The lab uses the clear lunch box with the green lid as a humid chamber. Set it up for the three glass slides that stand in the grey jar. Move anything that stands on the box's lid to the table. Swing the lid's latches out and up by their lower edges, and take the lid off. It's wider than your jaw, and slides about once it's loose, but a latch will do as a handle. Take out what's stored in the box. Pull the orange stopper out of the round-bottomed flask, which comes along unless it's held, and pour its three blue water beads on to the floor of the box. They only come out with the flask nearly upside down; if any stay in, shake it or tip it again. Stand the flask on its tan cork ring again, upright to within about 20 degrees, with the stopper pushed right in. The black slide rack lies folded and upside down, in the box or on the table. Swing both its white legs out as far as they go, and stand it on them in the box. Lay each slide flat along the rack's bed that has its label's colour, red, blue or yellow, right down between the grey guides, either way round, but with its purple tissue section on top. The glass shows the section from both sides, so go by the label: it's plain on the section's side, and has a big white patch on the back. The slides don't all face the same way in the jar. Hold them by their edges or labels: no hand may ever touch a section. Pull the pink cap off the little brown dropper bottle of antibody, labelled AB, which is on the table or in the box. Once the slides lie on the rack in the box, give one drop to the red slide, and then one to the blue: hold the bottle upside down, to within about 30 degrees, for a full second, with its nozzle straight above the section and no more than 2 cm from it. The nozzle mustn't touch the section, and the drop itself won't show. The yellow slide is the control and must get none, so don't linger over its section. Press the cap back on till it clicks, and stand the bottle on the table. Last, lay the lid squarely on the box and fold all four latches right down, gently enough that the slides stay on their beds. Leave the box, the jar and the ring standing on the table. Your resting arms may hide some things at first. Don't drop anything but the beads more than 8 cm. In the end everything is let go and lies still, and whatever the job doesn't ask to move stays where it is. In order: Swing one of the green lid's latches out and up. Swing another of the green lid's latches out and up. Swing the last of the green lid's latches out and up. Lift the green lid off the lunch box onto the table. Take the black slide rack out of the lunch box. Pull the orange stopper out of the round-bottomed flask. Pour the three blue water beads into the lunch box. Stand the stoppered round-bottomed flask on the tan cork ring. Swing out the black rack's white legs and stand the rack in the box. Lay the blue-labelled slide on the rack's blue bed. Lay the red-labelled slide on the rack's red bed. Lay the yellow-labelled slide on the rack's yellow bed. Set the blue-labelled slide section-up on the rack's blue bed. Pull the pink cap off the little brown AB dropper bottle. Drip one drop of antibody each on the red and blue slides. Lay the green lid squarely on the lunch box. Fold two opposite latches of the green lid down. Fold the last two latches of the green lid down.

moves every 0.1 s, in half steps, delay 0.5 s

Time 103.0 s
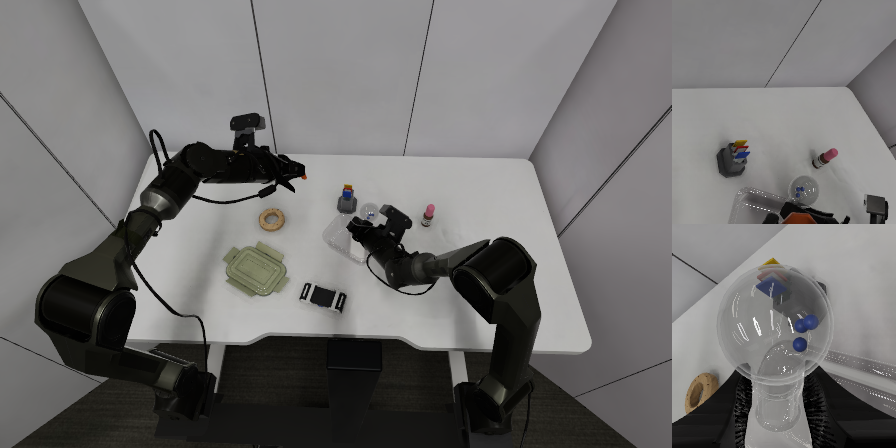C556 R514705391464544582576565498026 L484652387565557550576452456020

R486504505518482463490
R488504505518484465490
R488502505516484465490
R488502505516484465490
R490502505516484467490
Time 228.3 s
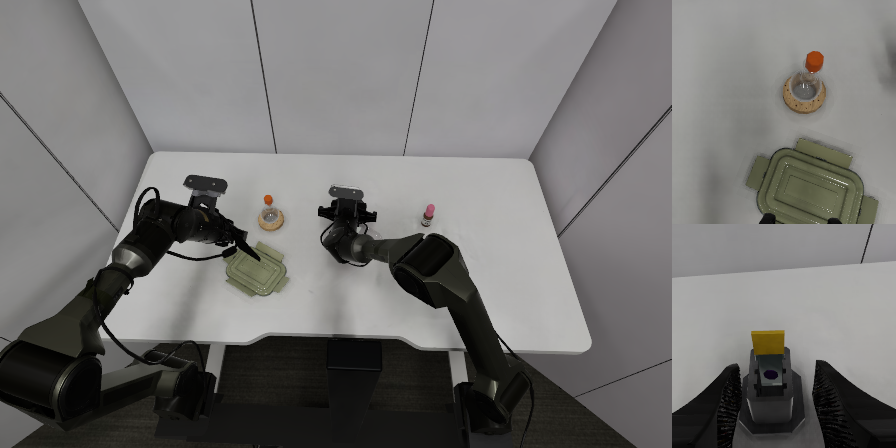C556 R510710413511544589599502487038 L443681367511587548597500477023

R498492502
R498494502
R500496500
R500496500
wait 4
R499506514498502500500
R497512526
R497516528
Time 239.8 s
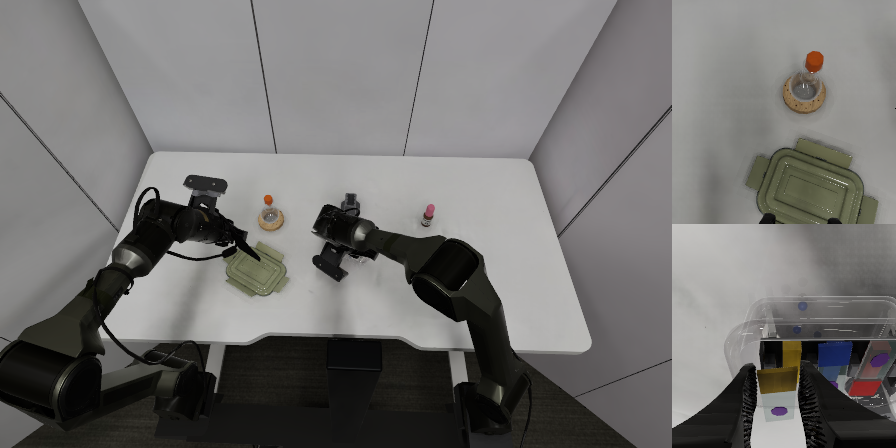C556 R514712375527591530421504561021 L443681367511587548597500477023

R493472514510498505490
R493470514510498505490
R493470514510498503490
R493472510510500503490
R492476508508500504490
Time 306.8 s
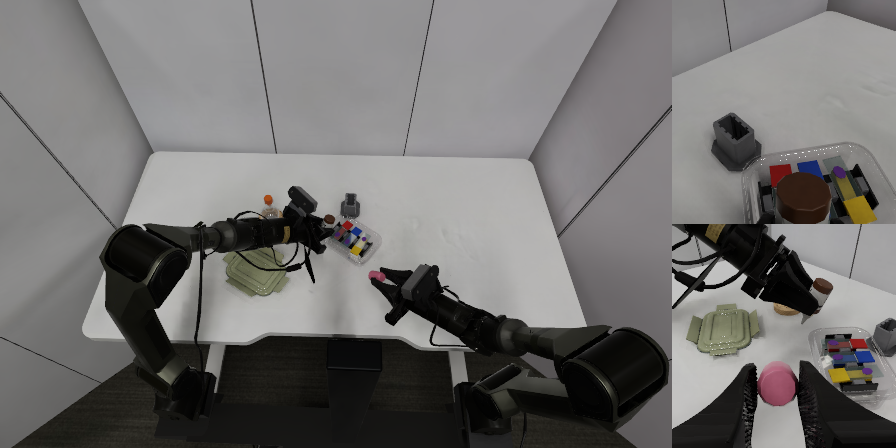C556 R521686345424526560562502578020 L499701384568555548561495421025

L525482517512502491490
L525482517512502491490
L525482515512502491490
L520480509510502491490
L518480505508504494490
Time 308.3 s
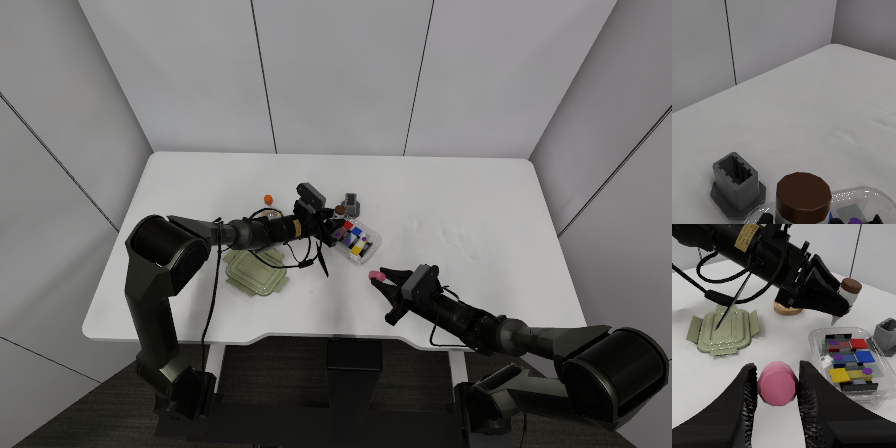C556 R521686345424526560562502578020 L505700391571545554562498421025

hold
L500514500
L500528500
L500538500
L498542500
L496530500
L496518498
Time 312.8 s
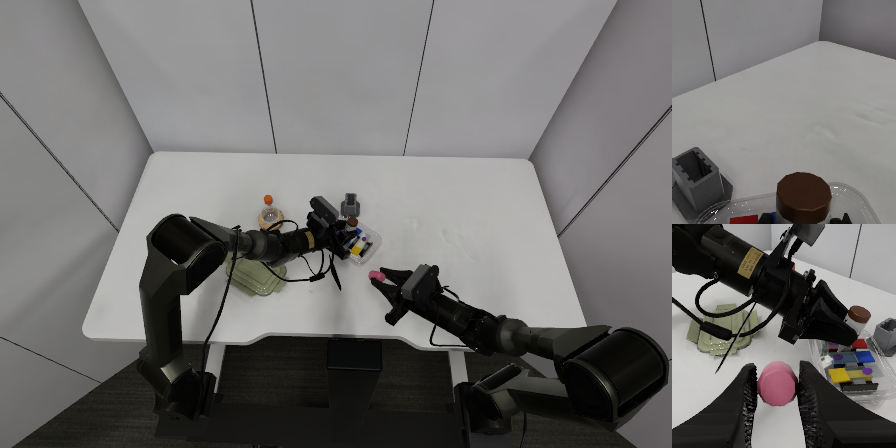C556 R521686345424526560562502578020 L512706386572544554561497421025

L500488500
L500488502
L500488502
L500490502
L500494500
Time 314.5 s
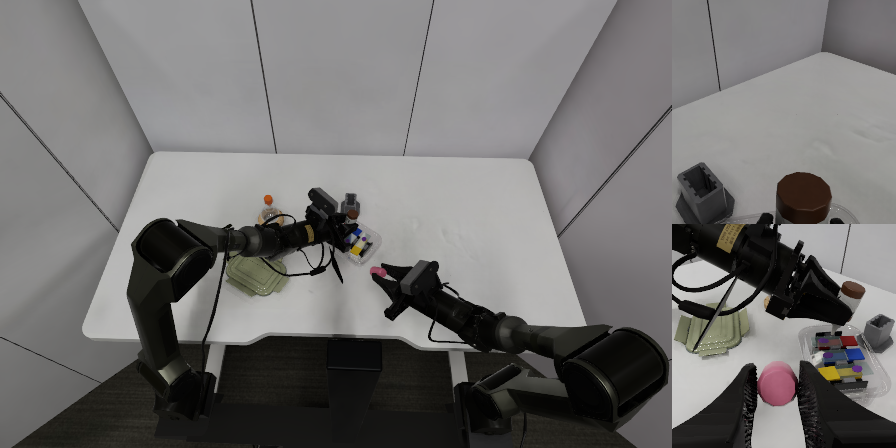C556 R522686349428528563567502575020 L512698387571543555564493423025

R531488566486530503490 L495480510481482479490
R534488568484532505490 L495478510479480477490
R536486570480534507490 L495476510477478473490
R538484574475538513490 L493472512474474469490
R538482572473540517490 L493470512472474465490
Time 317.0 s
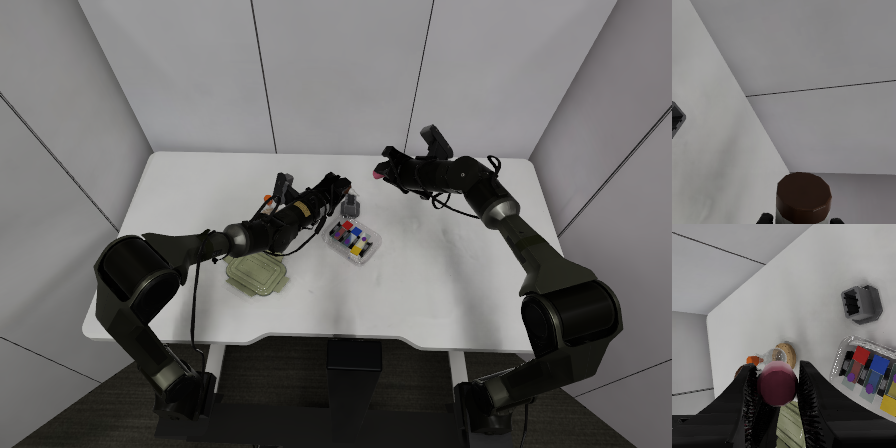C556 R523659392442558558561578483020 L507672394559530575528405516025

R476492495500496506490 L492480500476484465490
R482490497 L492480500474484461490
R488486499 L492480498474484461490
R490488499 L492482498474484463490
R490488499 L496488498483490475490
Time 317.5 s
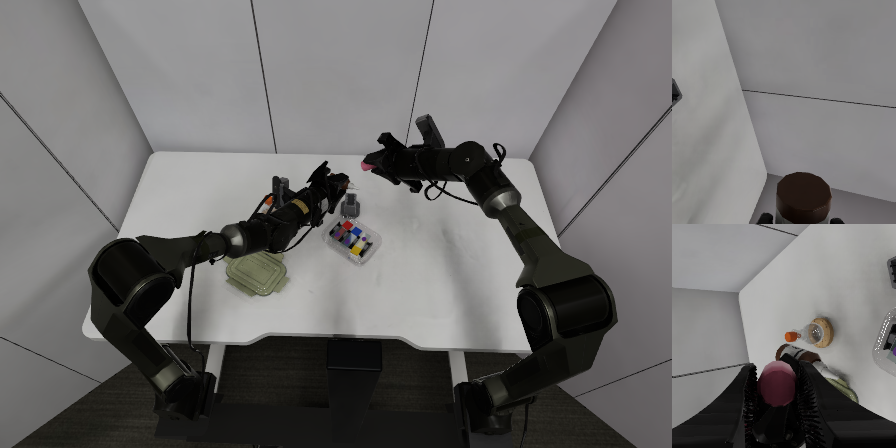C556 R517652391432553551552584481020 L506668395558529576509405529026

R490488499 L496488498483490475490
R492490498 L496488498483490473490
R496492500 L496488498485490477490
R498494500 L494488498483490475490
L494488498481490473490
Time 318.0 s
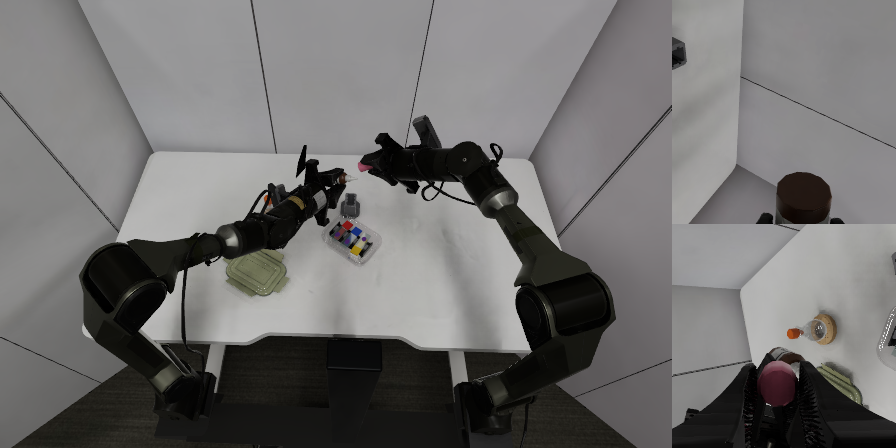C556 R516652391431553550551584481020 L504664395556527578482412544026

L496492498485492479490
L498496500491496488490
hold
hold
hold
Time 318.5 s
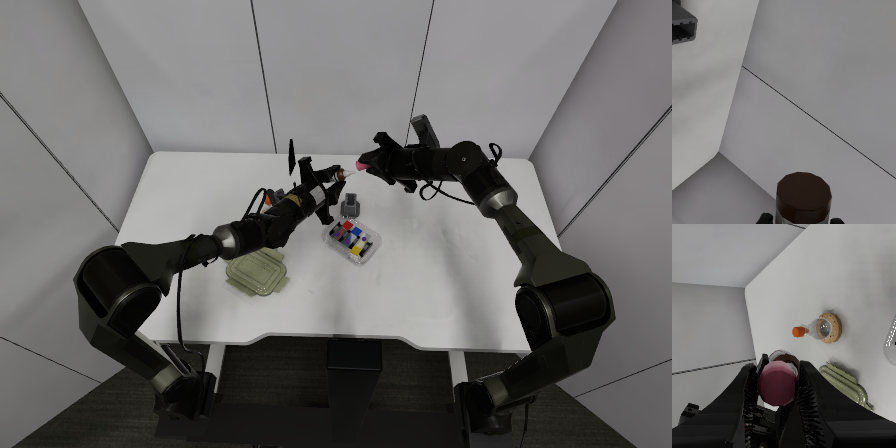C556 R515651391430551550550585482020 L503661394555526579465421551026

hold
R498502498
R496506496500498500490
R492508498
R490512499
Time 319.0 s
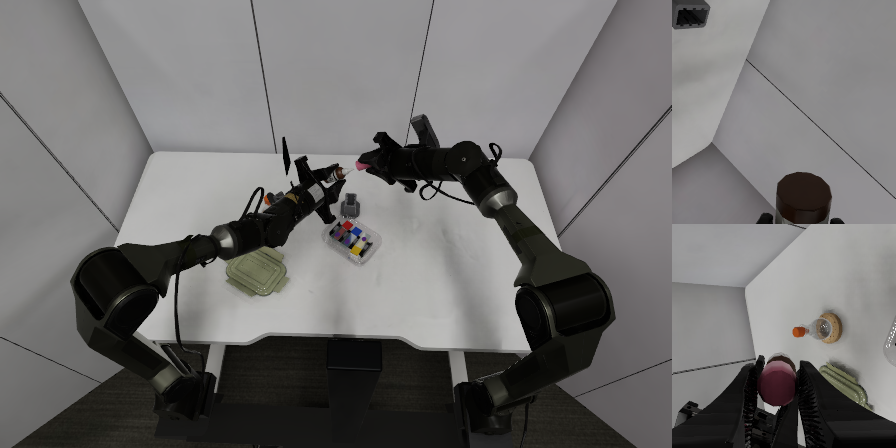C556 R515651391430551550550585482020 L503660394555526579458427554026

R488516499
R486520501
R482524501
R480528501
R486524499
R486522499
R488520499
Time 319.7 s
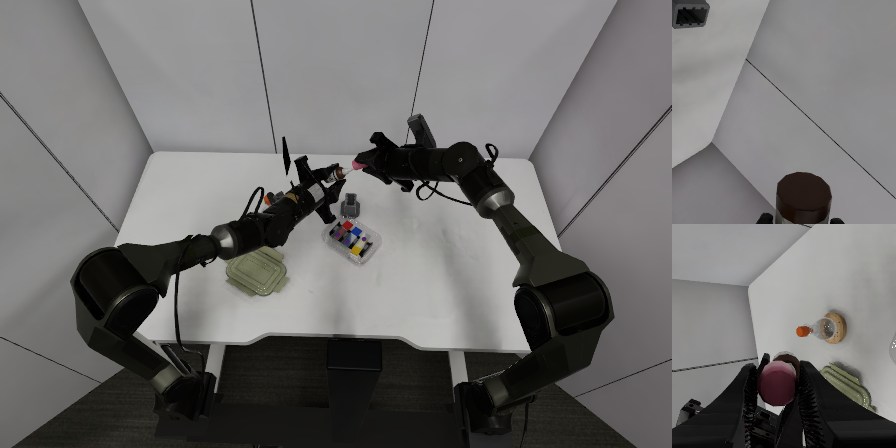C556 R513651391430550550550585484020 L503660394555526579458427554026

R486520499
R486520499
R484520499
R482522499 L504500498
R484522497 L506500496
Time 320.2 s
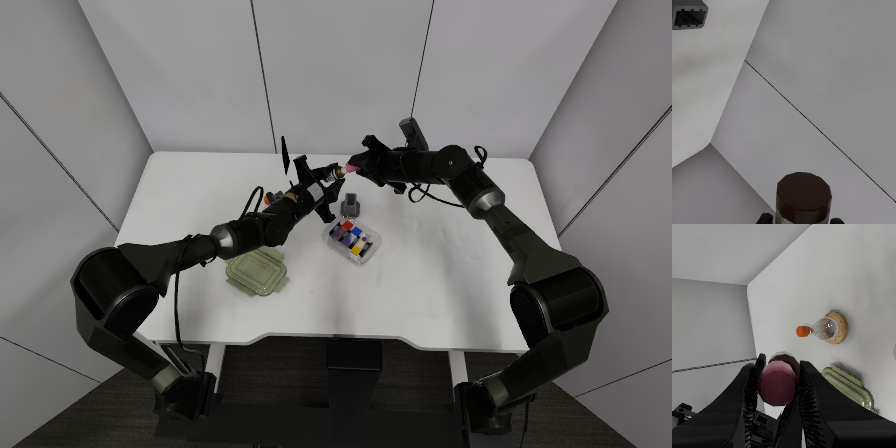C556 R509653391430550550550585484020 L502660394555526579457427554026

R488520495 L508500494
R492514494 L508502496
R494512496 L506502496
R496508498
R496508498
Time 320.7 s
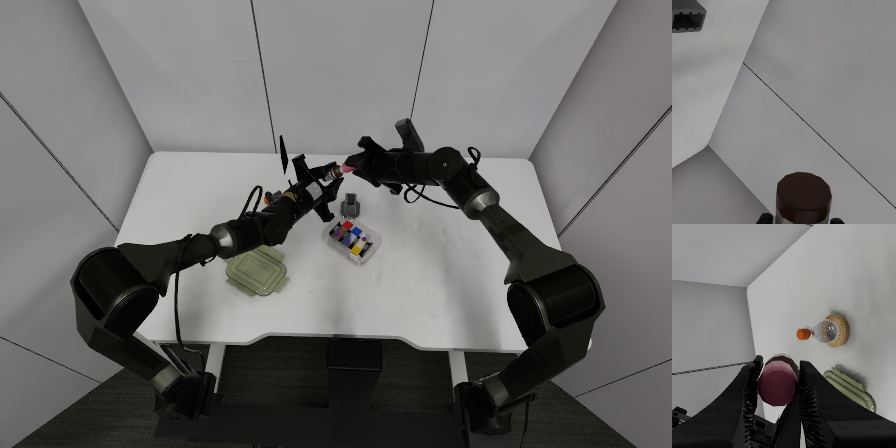C556 R508655392430550551550585485020 L501660395554526580457428553026

R496508498
R496508498
R496508498
R496506498
R498506498
R508500496
R518492495
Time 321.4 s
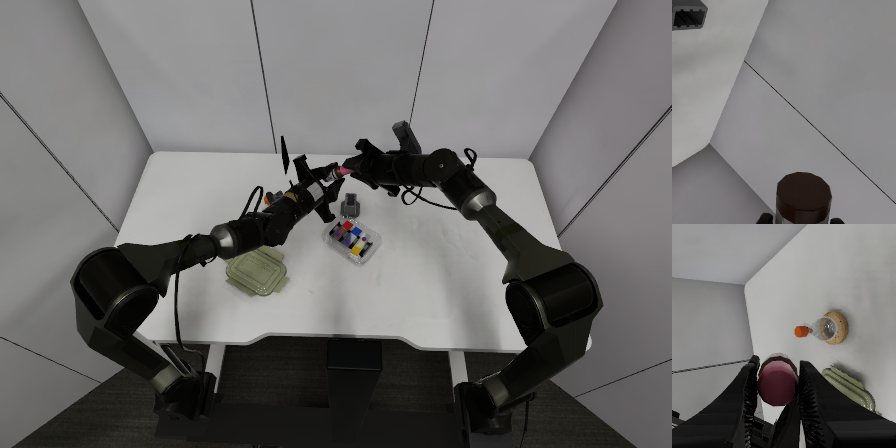C556 R507656392430551550550585484020 L502660395555526579457427554026

R518492495
R514494495
R510494495
R510494497
R510494497
R510494495
R508494498 L496500502
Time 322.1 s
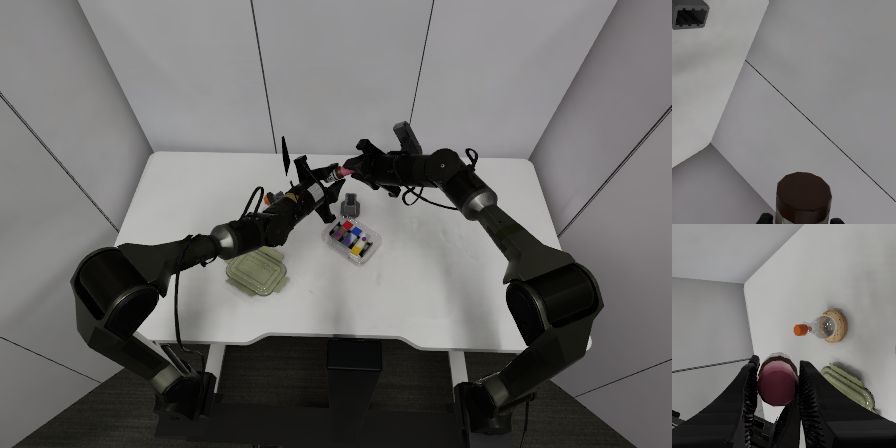C556 R507656391430551550550585483020 L502660394555526579457427554026

R506494500 L496500504
R504494500 L494500504
R504496500 L494500504
R504496500 L494500504
R504496502 L494500504
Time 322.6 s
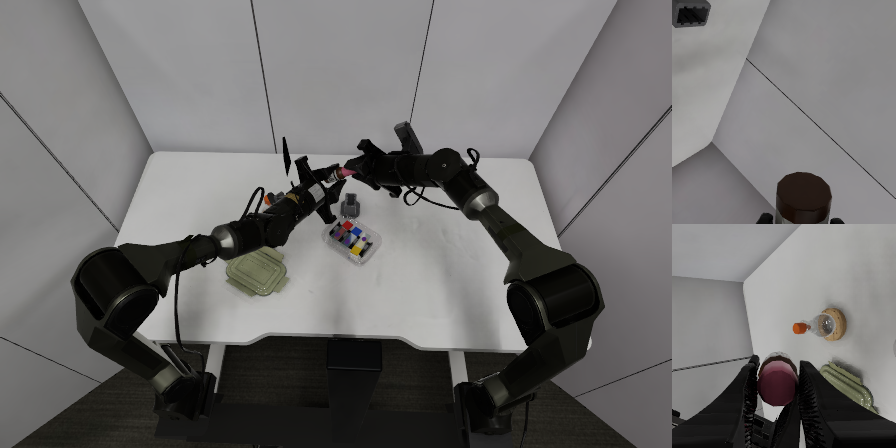C556 R508656391430551549550585483020 L503660394555526579458427554026

R502496502 L494500504
L494500504
L494500504
L496500504
hold
hold
L498500500500498500520
L498500500500498500520
L500500500500500500513
L498500500
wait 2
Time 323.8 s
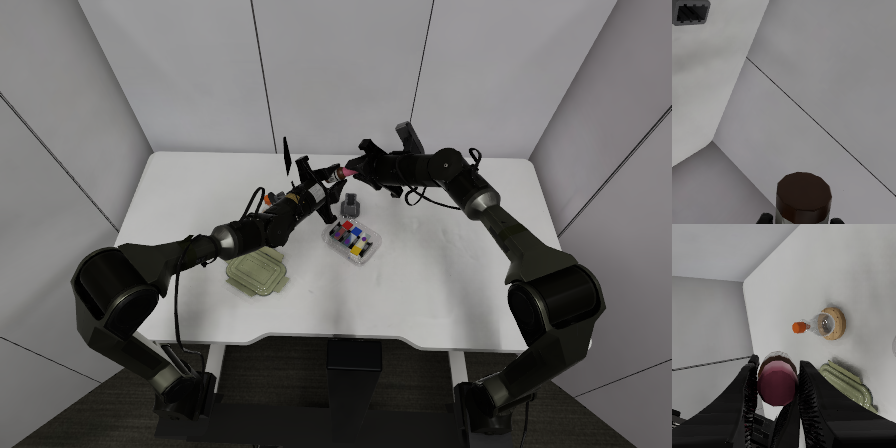C556 R508656391430552549550585483020 L503660394556526579458427554028

hold
hold
hold
hold
hold
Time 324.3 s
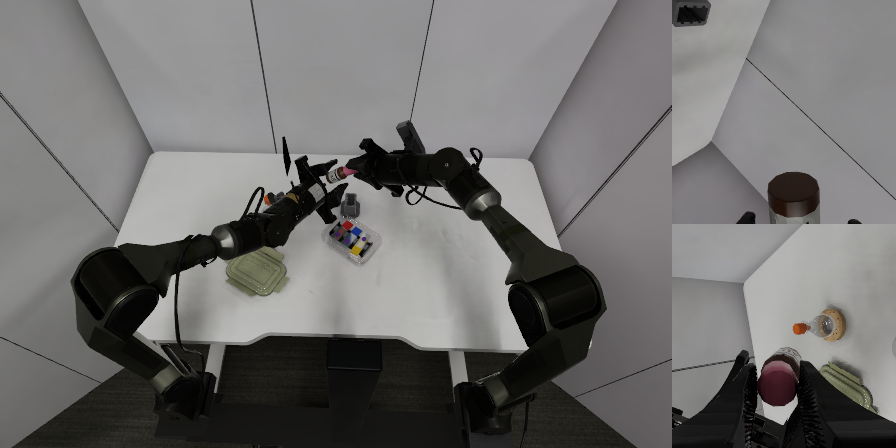C556 R509655391430551549550585483020 L503660394555526579457428554044

R515526511503498488490 L487496481
R531548522505498476490 L474490463
R529546523505498476490 L476490467
R537556526505498472490 L478490469
R545562528504498470490 L482492467
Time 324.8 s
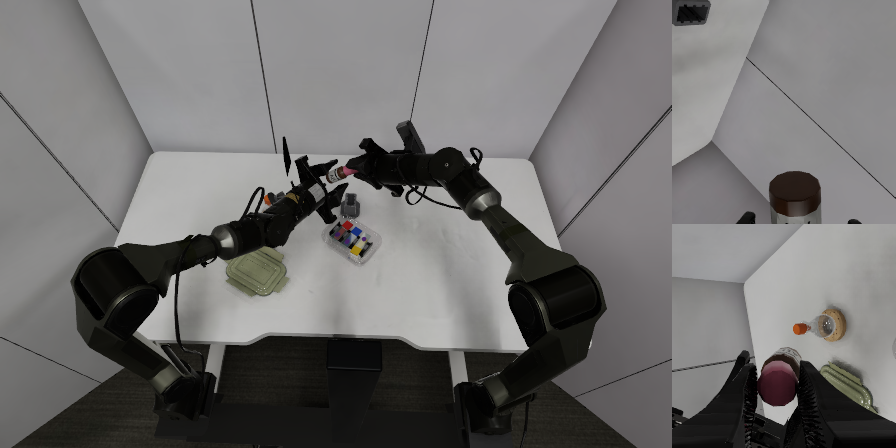C556 R509655391430551549550585483020 L503660394556526579457427554044

R550564530504498468490 L482494467
R556568531504496466490 L491496476
R558570531504494464490 L497500486
R556566529504494466490 L502502492
R559564527504494466490 L502504496
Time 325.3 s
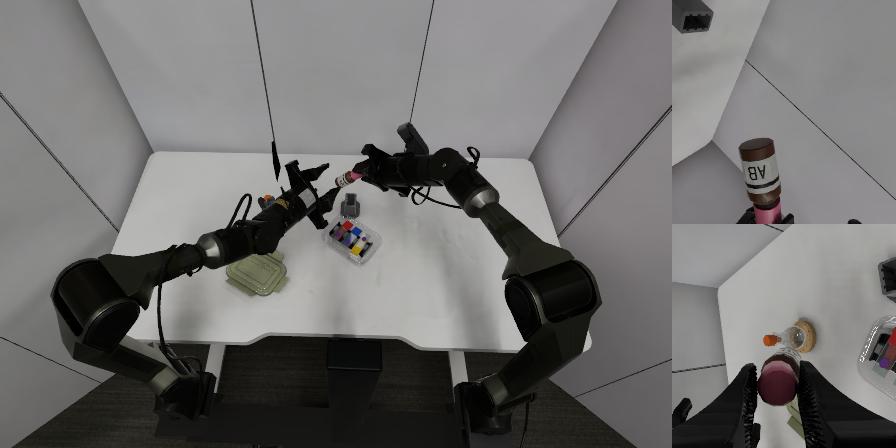C556 R513662394437559550561578486020 L498658389555526579457427553044

R561566525502492464490 L504502496
R561562523502492466490 L504502496
R563562523502492466490 L502502496
R567562521500492464490
R563558519500492466490
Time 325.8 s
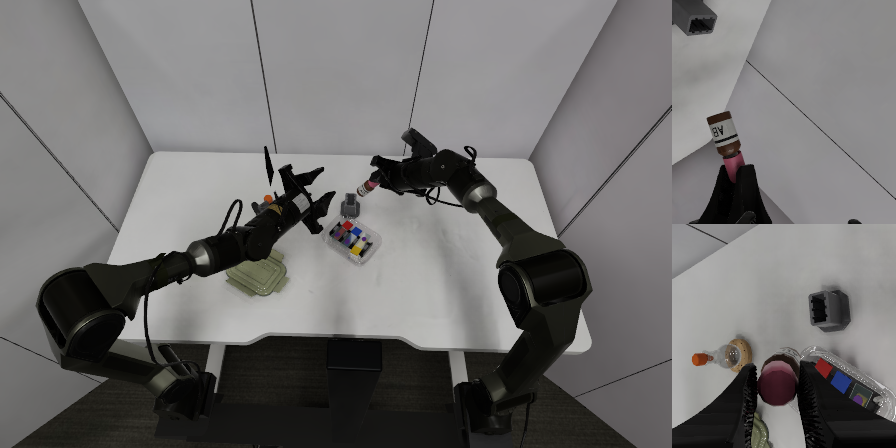C556 R524675399450571549578562489020 L496657386555525580457427553044

R567558519500490466490
R571558518500488464490
R567552517500488468490
R567550515498488468490
R563546513498488470490
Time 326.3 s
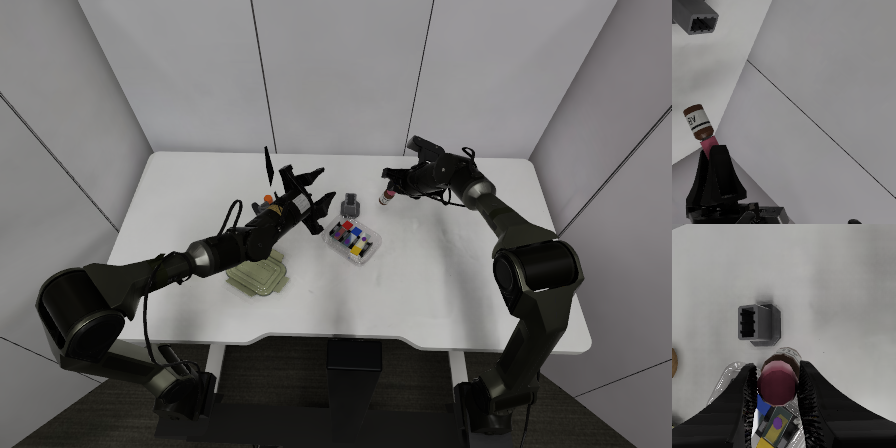C556 R536687403465581547590543494020 L496657385555526579457427553044

R557540511499490472490
R549536510499492476490
R532524508499494486490
R526520507499494488490
R524516507499494488490
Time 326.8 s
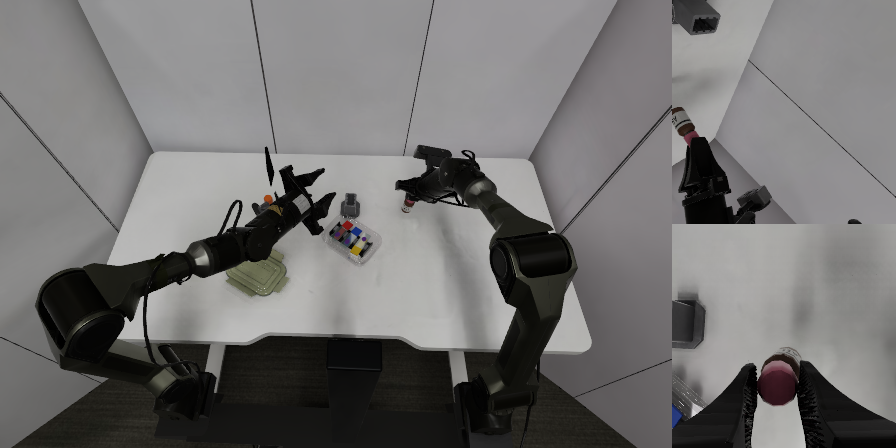C556 R549698405479588544597522501020 L496657385555526579457427554044

R524516507499494488490
R524516505499496490490
R522518503499496490490
R520518503500496492490
R520518503500496492490
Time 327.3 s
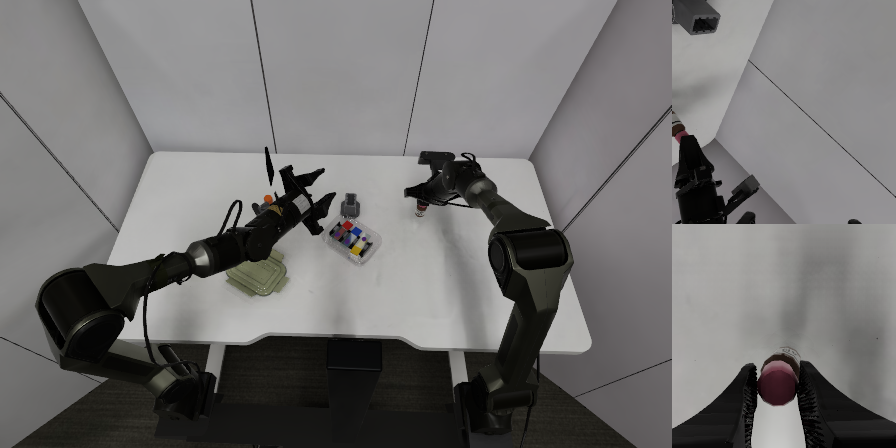C556 R557703406488590541599510506020 L496657385555526579457427554044

R518516501498496492490
R514514499498498494490
R510510499
R508508500
R506508500
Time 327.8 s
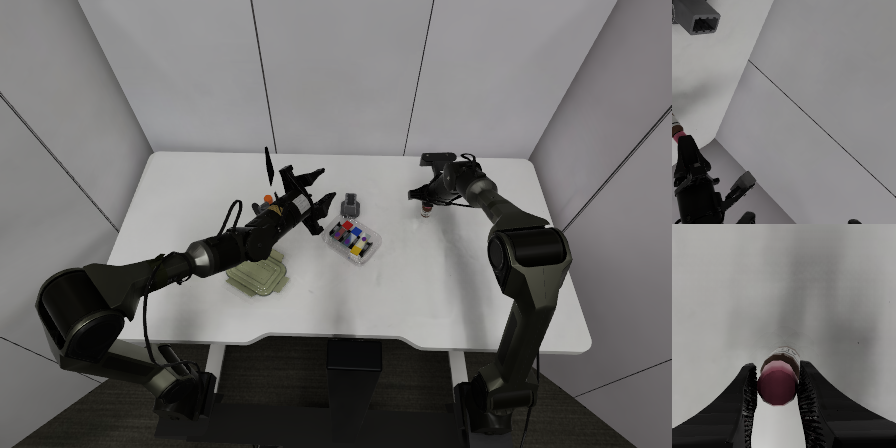C556 R560705407493591541600505508020 L496657385555526579457427554044

R506508500
R506508500
R504506500
R502504500
hold
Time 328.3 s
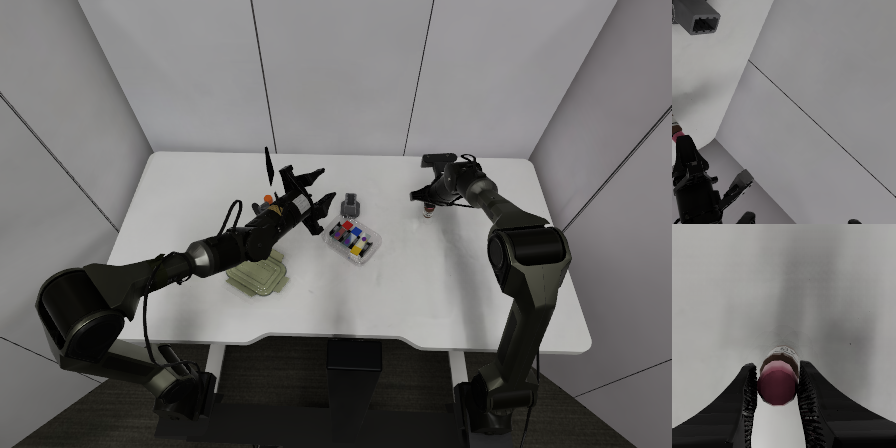C556 R562706407494591540600502509020 L496657385555526579457427554044

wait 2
R500512500488498501490
R500522502480500503490
R500524500476500503490
R498522494478502503490
R496518494482500503490
R494516494484500505490
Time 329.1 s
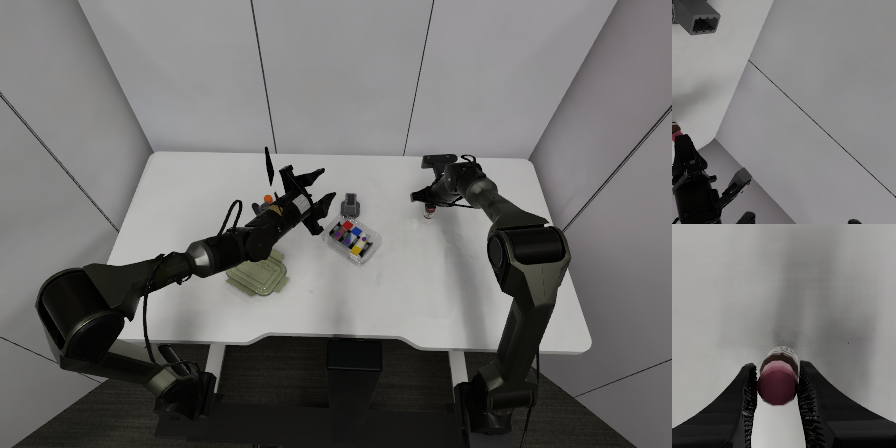C556 R562707407495592540600502509020 L496657385555526579457427554044

R494512494488500505490
R494512494492502504490
R496512494
R496508496
R496506496
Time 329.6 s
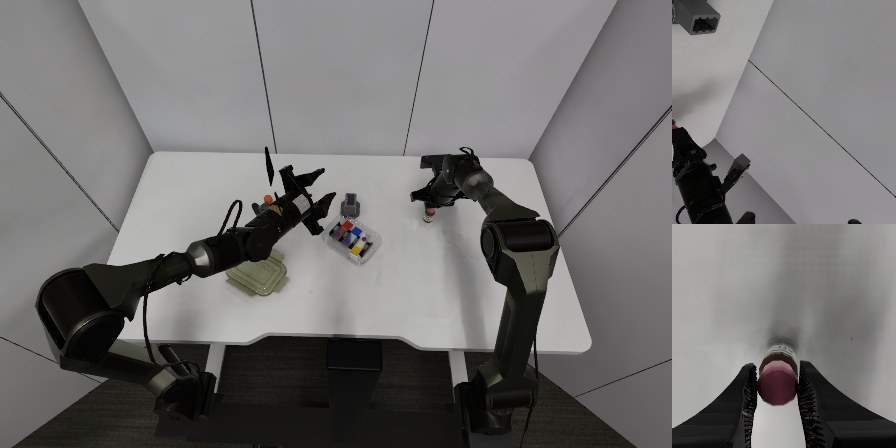C556 R563712408495596528599503510020 L496657385555526579457427554044

R494504496
R494504496
R494504496
R494504496
R496504498
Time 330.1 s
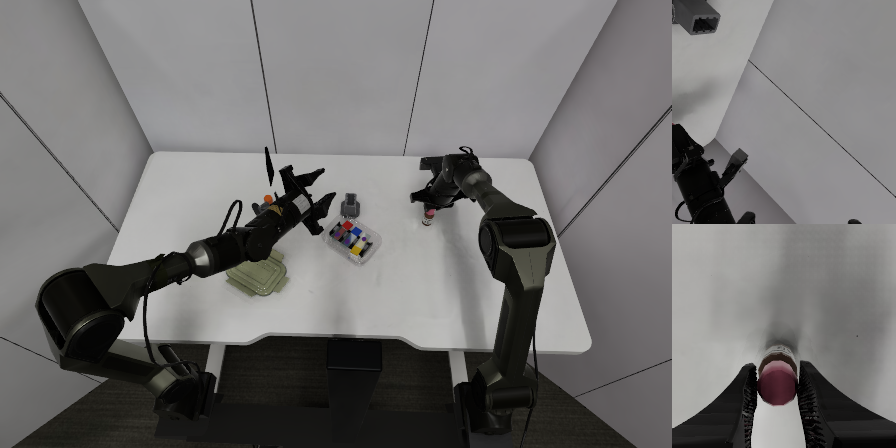C556 R563714408494597525599504510020 L496657385555526579457427554044

R496504496
R498504496
R498504496
R498504496
R500504498
R500504496
R500502496
R500504498
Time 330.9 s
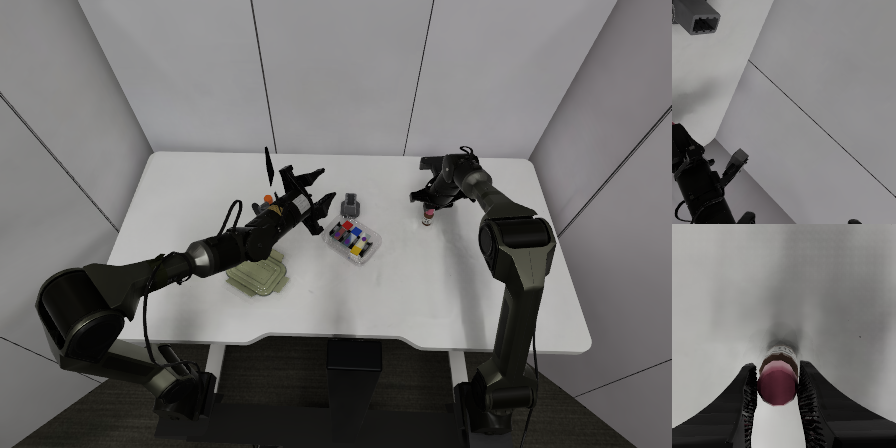C556 R562713408493597525599505509020 L496657385555526579457427554044

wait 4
R500502498498500498532
R500502498498500498532
R500500500500500500522
R500488504
R500486506
R498488506
R500488504
R500490504
R500494504
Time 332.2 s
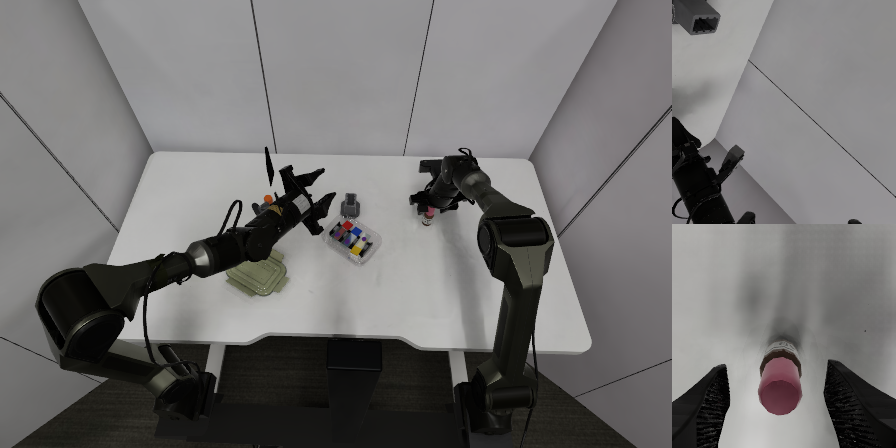C556 R563716407493597522599505509051 L496657385555526579457427554044

hold
hold
hold
hold
hold
L496514500503504516540
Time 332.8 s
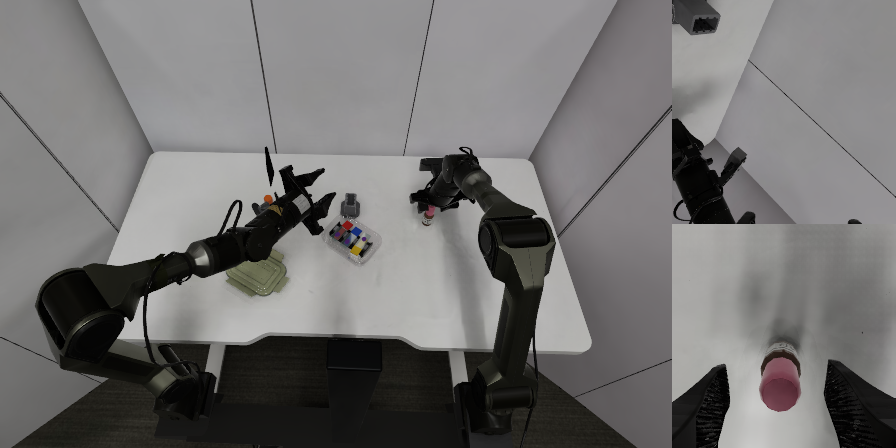C556 R562714407493597524599505509051 L496657385555526579457427554044

L488528503506508530540
L482542503508510542540
L476548503510512546523
L474550503510514548510
L474552501508516548500
R500474496 L474552499509518550500
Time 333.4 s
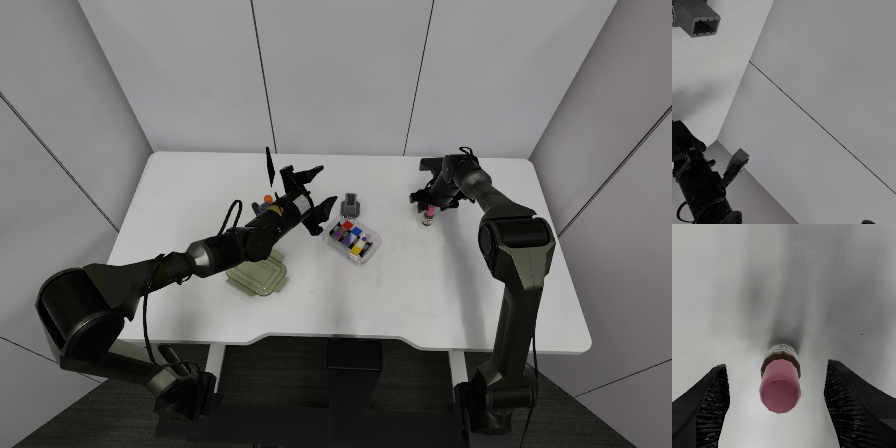C556 R562714407493597524599505509051 L496658385556527579461425554068

R502448492 L474552499509518550500
R484434495506496500500 L472554497509520550500
R466430504512492499500 L470554498508520548500
R441448515520486501500 L470552498504518542500
R425464522524484503500 L472548497504518540500
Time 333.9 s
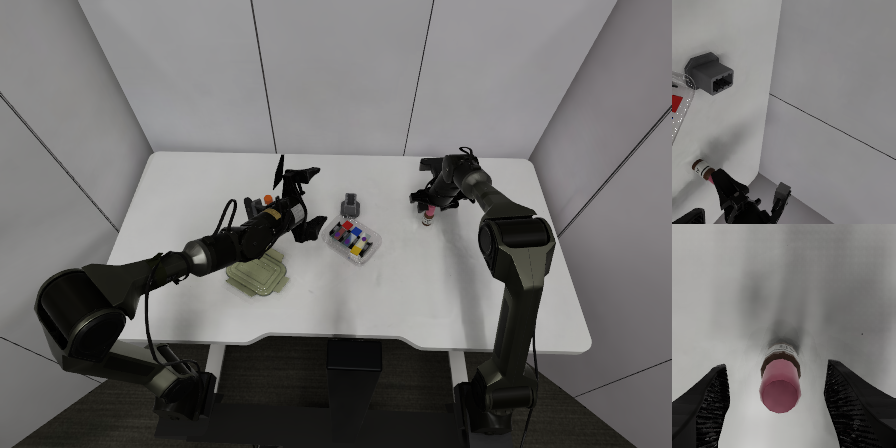C556 R562714407493597524599505509051 L492667385553539575490415551099

R429476524524484503500 L476542497504516534500
R427482520526484503513 L476542495504518534500
R425482518526484503513 L476542493502518534500
R427480516526484503506 L476542493502518534500
R423476512526484505500 L474542493502518532500
